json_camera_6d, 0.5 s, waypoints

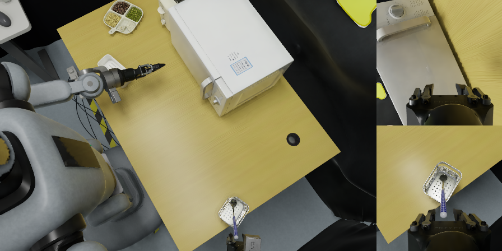R 169 380 912, 2 0 100, 100 8 -2, 38. L -113 -243 1085, 83 -33 46, -47 3 88, 48. Camera 1120, 0 -25 -97
{"right": {"position": [0.169, 0.380, 0.912], "rotation": [0.082, -0.997, 0.001, 0.996, 0.082, -0.025], "gripper": 0.038}, "left": {"position": [-0.113, -0.243, 1.085], "rotation": [0.302, 0.945, 0.129, -0.475, 0.032, 0.880], "gripper": 0.048}}

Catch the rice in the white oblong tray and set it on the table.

{"right": {"position": [0.168, 0.381, 0.916], "rotation": [0.082, -0.997, -0.003, 0.996, 0.082, -0.017], "gripper": 0.000}, "left": {"position": [-0.198, -0.283, 1.068], "rotation": [0.675, 0.588, -0.446, -0.186, 0.720, 0.668], "gripper": 0.047}}
